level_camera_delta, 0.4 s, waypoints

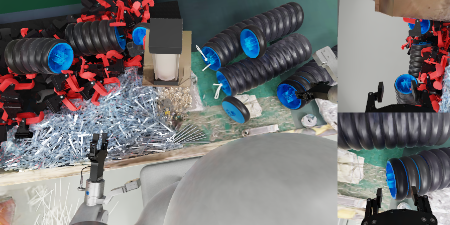R 485 760 294, -7 89 45, 88 -15 44, 55. L -221 740 119, 9 -24 97, 16 96 22, 53. Camera 944, 0 96 27, 100 0 0

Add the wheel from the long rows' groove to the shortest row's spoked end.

R433488568533499525501 L500500500500500500501
